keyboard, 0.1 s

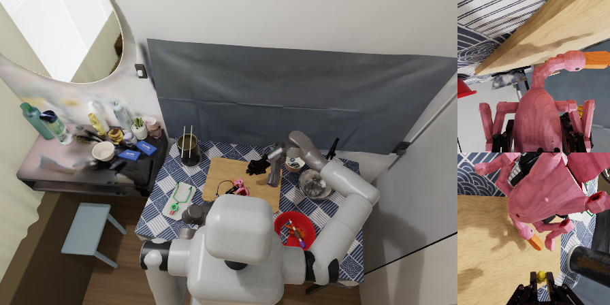R 97 1089 626, -64 77 -4, -77 -62 16, 13. L 61 1121 523, 78 36 52, -45 -26 86, 62. Camera 1243, 0 83 56, 100 0 0

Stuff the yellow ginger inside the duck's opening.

R> d3 r10 s14 k5 e3 j2 x13 L> x41
